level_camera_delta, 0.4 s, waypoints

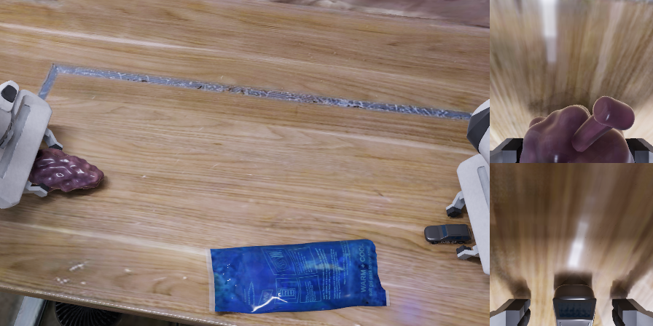R 349 868 475, -50 87 -1, 2 0 -100, 63. L -335 844 583, 58 81 -5, 11 -1 99, 71. Camera 884, 0 82 58, 100 0 0

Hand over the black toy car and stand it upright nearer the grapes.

R501500500500500500502 L497502501500501501459
